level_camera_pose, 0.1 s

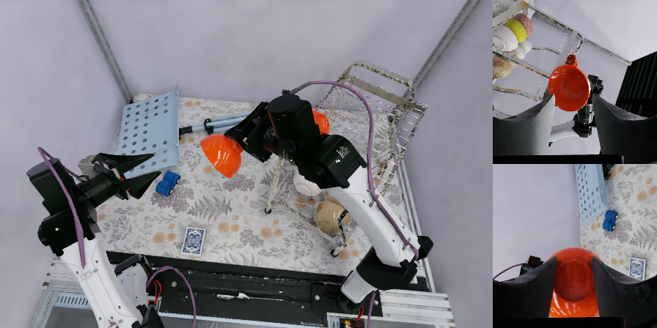R -10 532 398, -54 46 70, 60 80 -7, 45. L -209 567 339, 61 21 77, -19 -90 40, 46. Camera 954, 2 85 52, 100 -2 0
R497633350446546570560580493045 L448642335561521577481410540046

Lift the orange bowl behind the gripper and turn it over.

R483642349438551559542586470000 L448642335561521577481410540045
